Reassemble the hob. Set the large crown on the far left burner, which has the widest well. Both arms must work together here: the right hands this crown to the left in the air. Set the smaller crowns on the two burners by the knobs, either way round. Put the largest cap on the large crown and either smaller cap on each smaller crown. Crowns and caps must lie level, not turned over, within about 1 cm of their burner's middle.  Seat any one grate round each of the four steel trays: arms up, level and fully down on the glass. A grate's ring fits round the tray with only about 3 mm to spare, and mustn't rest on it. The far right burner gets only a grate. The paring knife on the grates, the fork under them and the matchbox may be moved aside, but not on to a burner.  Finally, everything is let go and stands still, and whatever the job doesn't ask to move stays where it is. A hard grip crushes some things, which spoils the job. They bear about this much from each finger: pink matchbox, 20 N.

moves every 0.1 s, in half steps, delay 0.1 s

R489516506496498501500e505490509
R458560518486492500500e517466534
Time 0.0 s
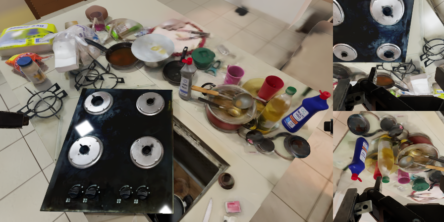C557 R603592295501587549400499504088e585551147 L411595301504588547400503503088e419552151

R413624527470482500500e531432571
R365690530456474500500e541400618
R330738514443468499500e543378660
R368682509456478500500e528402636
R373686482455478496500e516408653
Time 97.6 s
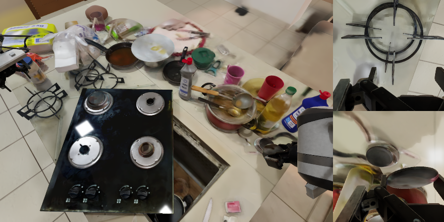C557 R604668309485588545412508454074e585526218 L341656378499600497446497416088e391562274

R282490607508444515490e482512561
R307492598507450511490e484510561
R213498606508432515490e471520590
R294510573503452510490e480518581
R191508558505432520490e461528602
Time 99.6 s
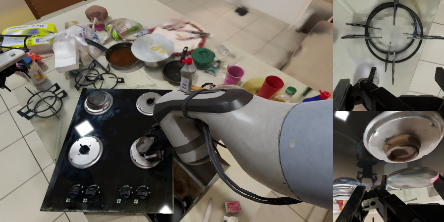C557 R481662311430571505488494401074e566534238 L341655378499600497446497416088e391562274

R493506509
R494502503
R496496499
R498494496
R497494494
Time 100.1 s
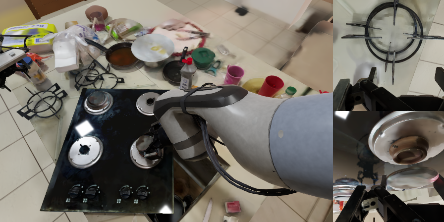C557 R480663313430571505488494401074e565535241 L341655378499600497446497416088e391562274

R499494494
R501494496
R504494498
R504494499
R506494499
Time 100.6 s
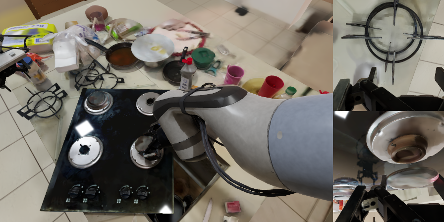C557 R479663313429571505487494401074e565535241 L341655378499600497446497416088e391562274

R504494498
R504496498
R503498496
R503502496
R505504495
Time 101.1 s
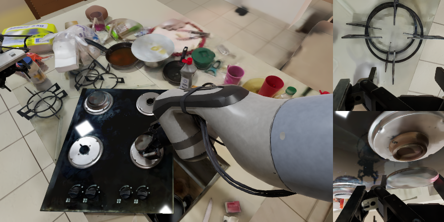C557 R479662313429570505487495401074e565535240 L341655378499600497446497416088e391562274

R505504495
R505502495
hold
hold
hold
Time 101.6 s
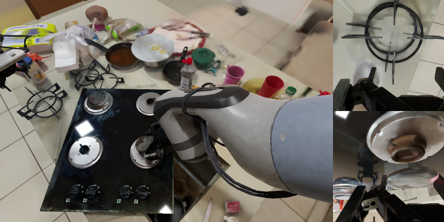C557 R480663312429571505487494401074e565535240 L341655378499600497446497416088e391562274

hold
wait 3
R498524498
R499548496
R500556498
R498562500
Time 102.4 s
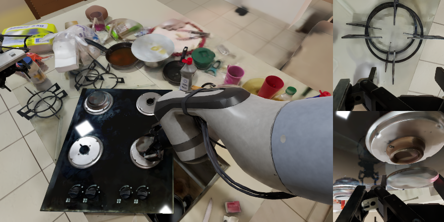C557 R480665311429571506486494401074e565535240 L341655378499600497446497416088e391562274

R495550507
R493534509
R490522513
R488514518
R488512518
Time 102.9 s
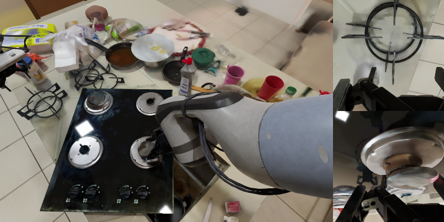C557 R481669310430571505486493401074e564536243 L341655378499600497446497416088e391562274

R488512518
R488512516502498502514
R492512513500498500514
R495510509500500500514
R499506504500500500507
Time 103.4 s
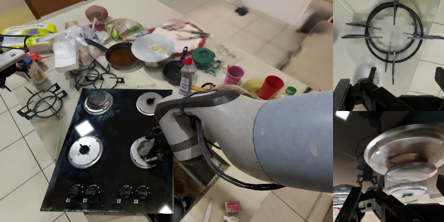C557 R480671312430571505487494401088e563538245 L341655378499600497446497416088e391562274

hold
R504498498
R504496498
R504496498
R504496498
R504496498
R504496498
R504478498
R504458498
R513430488
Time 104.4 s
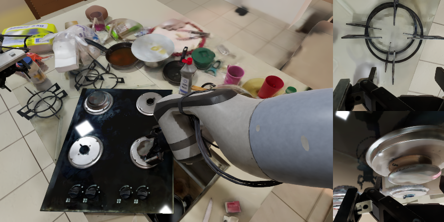C557 R479670313429571506487495401088e564537244 L341655378499600497446497416088e391562274

R521406475
R537412455
R548424437496496499500
R543452440494496497500
R534474451494496497500
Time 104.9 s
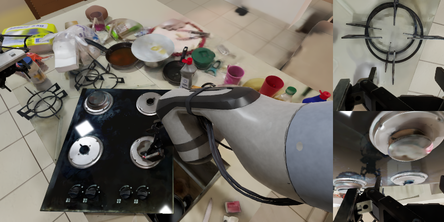C557 R483657311429570509486498401088e567532235 L341655378499600497446497416088e391562274

R522490465492496497500
R513498472492496497500
R509500479492496499500
R508498481492496499500
R506496485494498499500
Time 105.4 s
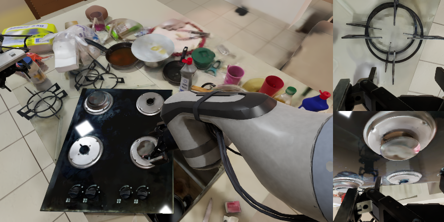C557 R485656308429570507487496401088e569530231 L341655378499600497446497416088e391562274

R505494489
R503494492
R501494494
R499496496
hold
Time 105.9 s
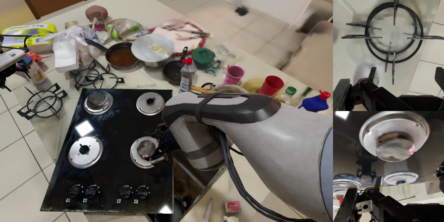C557 R486656306429571505487494401088e570530230 L341655378499600497446497416088e391562274

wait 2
R498504502
R498504502
R500504502
R498504502
R498504502
R500504502
R502504504e499502504
R511506509498502498500e501502504
R524508515495506495500e503502506
R541512523491510493500e507500505
R558514531489516489500e509500507
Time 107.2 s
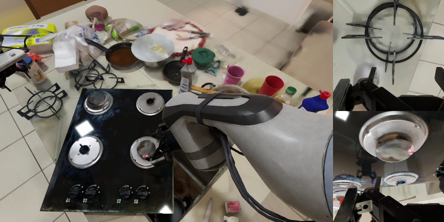C557 R487656307431572505485492401088e570530230 L341655378499600497446497416088e391562274

R575516537484520488500e513500506
R590518541482524486500e515498504
R602520541482528484500e517498504
R614520542480532482500e518498502
R626520538477534481500e522496499
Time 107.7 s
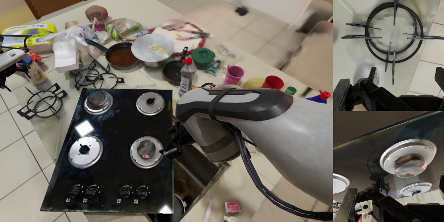C557 R504660314438579505470483406088e573530231 L341655378499600497446497416088e391562274

R636518537477538479500e524496495
R644516534477542479500e525494493
R649514529477546477500e525494489
R656512522477548477500e526492485
R659510516479550475500e526492483
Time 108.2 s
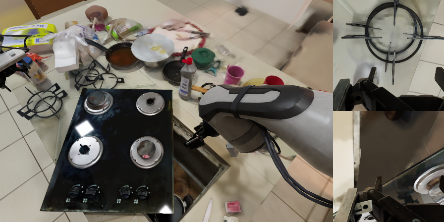C557 R531665321453588505443474422088e577529232 L341655378499600497446497416088e391562274

R661508510479552475500e526492481
R662508503481554474500e526492481
R661506497483554476500e523492479
R658506492483554476500e523492479
R654504486485554476500e521494479
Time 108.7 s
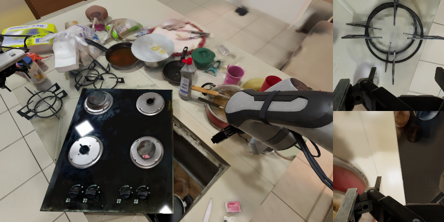C557 R562668322470595504416476451088e583529231 L341655378499600497446497416088e391562274

R647502481487554475500e520494479
R638502478489552477500e517494478
R630500473491548479500e517494478
R621498472493546479500e515494478
R611498472495542480500e513494478
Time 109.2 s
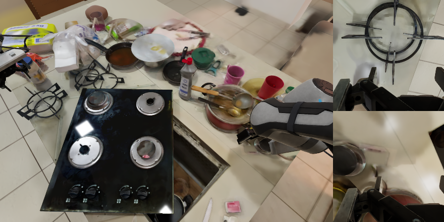C557 R589670318486599501402487483088e587528230 L341655378499600497446497416088e391562274

R599496473496540482500e511494478
R587496473498534484500e510494481
R574494476498530486500e508496481
R560494480500524488500e506496481
R546492484501518490500e504496483
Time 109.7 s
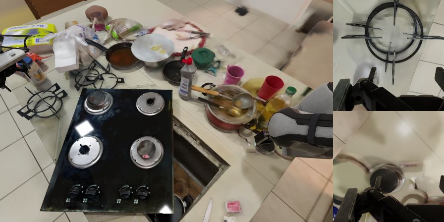C557 R606671313497600499400497506088e589528228 L341655378499600497446497416088e391562274

R531492490503512494500e502496484
R517492494503506496500e500496486
R510492497
R506492499
R504490501
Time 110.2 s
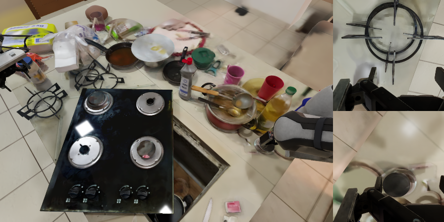C557 R609671312499600498401499511088e590528227 L341655378499600497446497416088e391562274

R504490501
R504492499
R500494500
hold
R496500501
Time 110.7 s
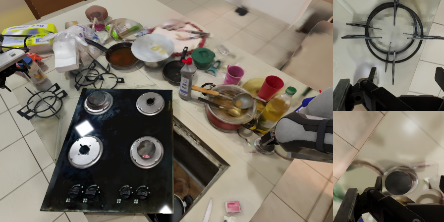C557 R610670311500600500401500512088e589527226 L341655378499600497446497416088e391562274

R496502502
hold
hold
hold
hold
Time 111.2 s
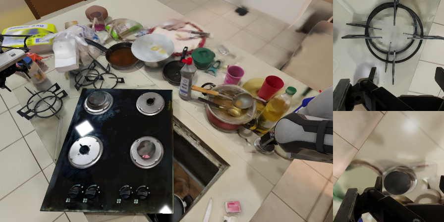C557 R609670311500600500401500511088e589528227 L341655378499600497446497416088e391562274

R507522523
R512542545
R512546545
R516566558
R517580568
R520588576
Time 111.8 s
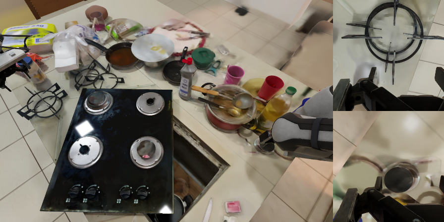C557 R611675317500600501401500511088e591530234 L341655378499600497446497416088e391562274

R516598562
R512602545
R508588529
R505570520
R504544516
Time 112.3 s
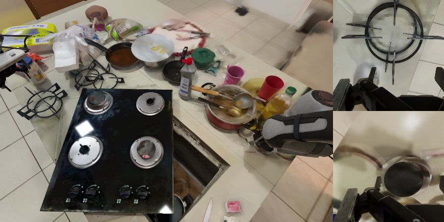C557 R612690322500600500401500511088e594536247 L341655378499600497446497416088e391562274

R504524512
R504514512
R504510512
R504510512
R503510510
R503510510
R503512510
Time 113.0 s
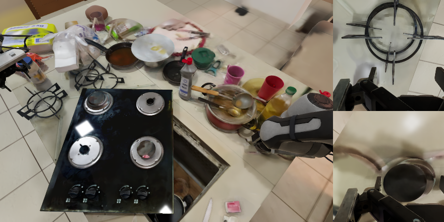C557 R612691323500600501401500511088e595538250 L341655378499600497446497416088e391562274

R503512506498500500473
R502510504498500500473
R500506502498500500473
R500504498498500500489
R497504494498500502492
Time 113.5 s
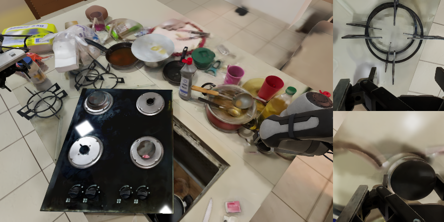C557 R613692325500600501401500511069e596539251 L341655378499600497446497416088e391562274

R497504494498500502492
R499504494498500502492
R499504494
R497504494
R497504494
R497504494
R499476494
R499448494
R496402486
R493358481
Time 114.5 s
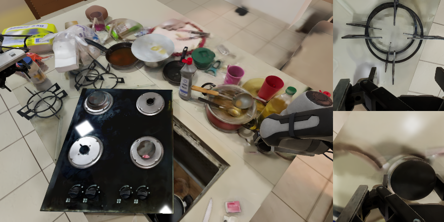C557 R613691323499600497401500512069e595538248 L341655378499600497446497416088e391562274

R491320477506500499490
R491344479510500499490
R488342467510500499490
R487360459510500499490
R486366457508500499490
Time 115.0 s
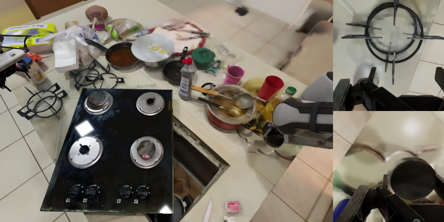C557 R612668320500600496401500512069e591530233 L341655378499600497446497416088e391562274

R488398469508500501490
R489428479510500501490
R492456487510500501490
R493474491508500501490
R493478495508500501490
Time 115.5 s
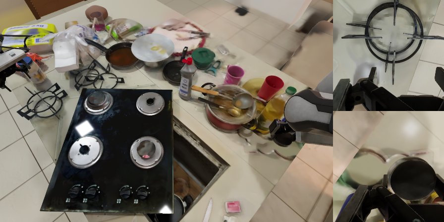C557 R612658317500600496401500512069e588526222 L341655378499600497446497416088e391562274

R494476499508500501490
R494474501508500501490
R496478501508500501490
R496486499
R498494498
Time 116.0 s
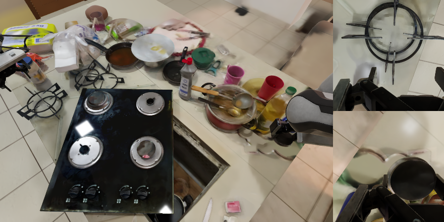C557 R611655316499600499401499512069e588526220 L341655378499600497446497416088e391562274

hold
R501504504
R501506506
R503504506
R501504506
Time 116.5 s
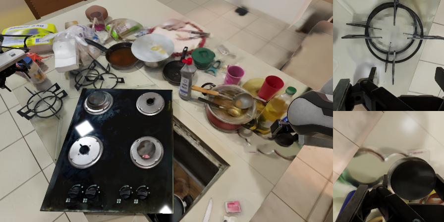C557 R611655316499600500401499512069e587526218 L341655378499600497446497416088e391562274

R501504506
R501504506
R501504506
R501504506
R494504513498498500490e502502516
R472498536498492500490e502504528
R436492569500482500490e500508546
R390486603498472500490e495514569
R337484630498462500490e485522591
R283484645496456501490e472532612
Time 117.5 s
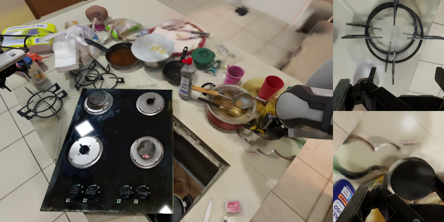C557 R598653327500600502400500499069e586527225 L341655378499600497446497416088e391562274

R330492607494468501490e475528590
R297496603494466499490e454536599
R258498594494460497490e432546601
R313496570494470497490e444538578
R256498560496464497490e418550581
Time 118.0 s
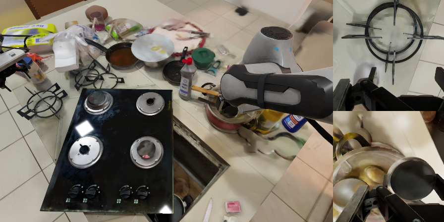C557 R554652346498600502405498470069e578533240 L341655378499600497446497416088e391562274

R208504536496458497490e393564578
R275502523497468494490e411552558
R227508495497462494490e386566553
R199514462497458492490e368578539
R276510468499470492490e395562528
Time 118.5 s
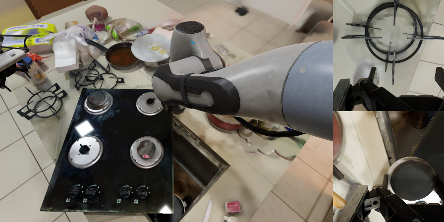C557 R503653347496600500417497444069e561542249 L341655378499600497446497416088e391562274

R246514438499466492490e377574514
R238520407501462492490e369582499
R309512430501474492490e401566497
R298516403503472492490e393572484
R310516389503472492490e396572473
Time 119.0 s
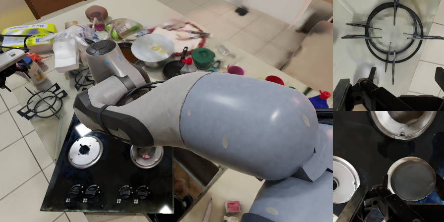C557 R455657328496600498434496425069e541553250 L341655378499600497446497416088e391562274

R317516376503472492490e399574465
R342514383505476491490e410568461
R391510417505486493490e433552468
R447502466505494493490e459534481
R488496502505502493490
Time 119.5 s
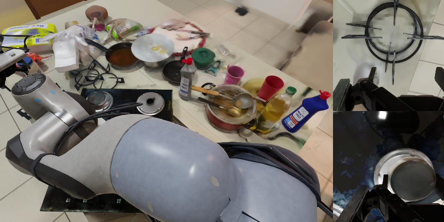C557 R426661305497600498448496415069e528562245 L341655378499600497446497416088e391562274

R509490519505506493490
R510488517503506494490
R507490507503504494490
R504490501501504494490
R500494500501504496490
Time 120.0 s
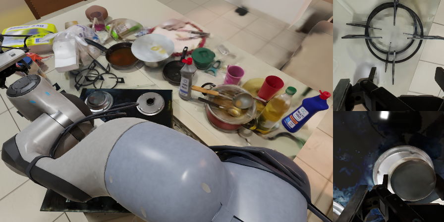C557 R428660307498600498447498415069e526564245 L341655378499600497446497416088e391562274

hold
hold
hold
hold
hold
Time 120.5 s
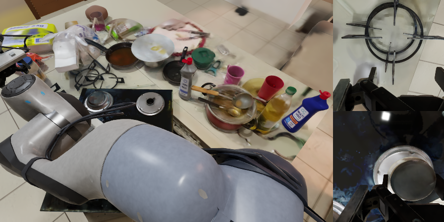C557 R427660307500600499446499416069e526565244 L341655378499600497446497416088e391562274

R502498504
R502498502
hold
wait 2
R481516512
R461534525
